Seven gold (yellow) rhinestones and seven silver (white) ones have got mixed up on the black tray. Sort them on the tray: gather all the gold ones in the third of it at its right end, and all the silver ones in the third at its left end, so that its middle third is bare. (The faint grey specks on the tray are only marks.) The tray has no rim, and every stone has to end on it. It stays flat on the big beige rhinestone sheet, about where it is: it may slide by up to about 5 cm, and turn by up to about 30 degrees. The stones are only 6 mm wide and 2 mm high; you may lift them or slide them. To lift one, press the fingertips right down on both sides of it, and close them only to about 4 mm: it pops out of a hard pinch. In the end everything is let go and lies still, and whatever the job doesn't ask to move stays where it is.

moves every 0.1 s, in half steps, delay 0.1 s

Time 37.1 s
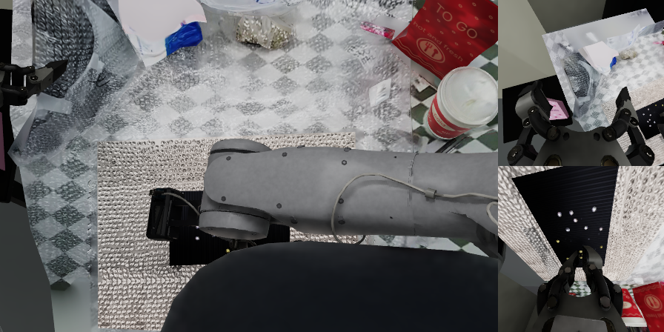C578 R499749280500600499509501600005e570651271 L429699332526557578594503466121e435696215

R527502484
R535506480
R533512481
R526512486
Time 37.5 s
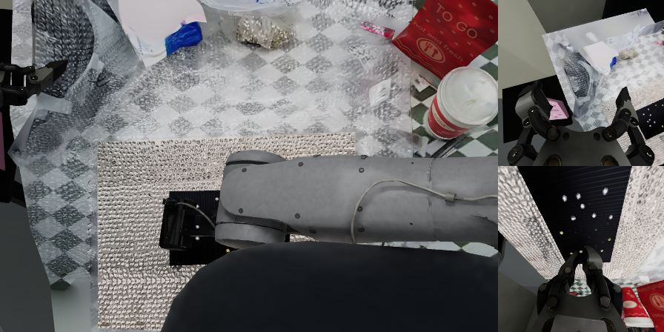C578 R505750277499600499509501600005e575651271 L429699332526557578594503466121e435696215

R515512493
R505512495
R500508498500500500508
R500504500500500500508
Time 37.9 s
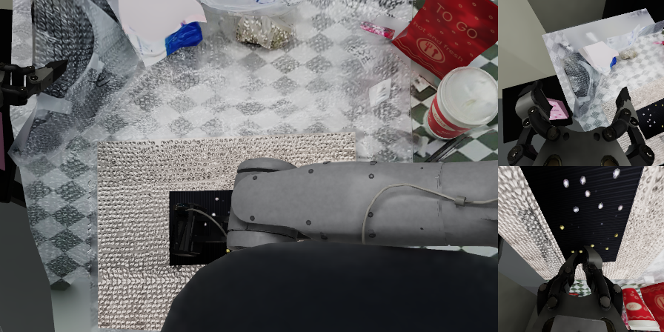C578 R507752276499600499509501600006e576651271 L429699332526557578594503466121e435696215

R498494500500500500506
R498488500
R469488501
R447494501
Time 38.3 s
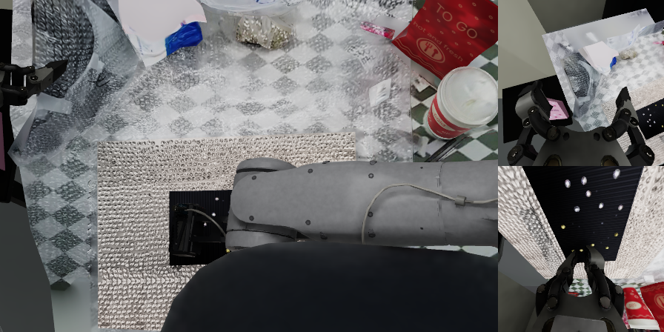C578 R506751276500600499509501600013e575651271 L429699332526557578594503466121e435696215

R441496501
R465498497
R473500498
R473500500
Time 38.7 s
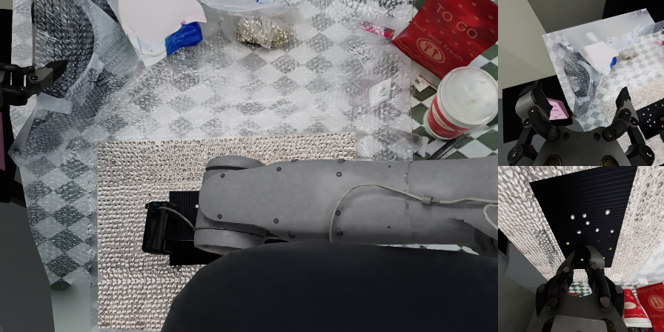C578 R497750276500600499509501600013e568652271 L429699332526557578594503466121e435696215

R469500501
R473500500
R479500496
R483500498
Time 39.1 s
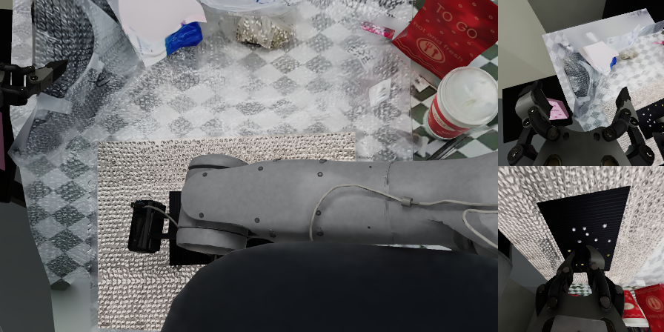C578 R493750277500600499509501600013e564653270 L429699332526557578594503466121e435696215

R483500498
R484500499
R483498498
R489500498
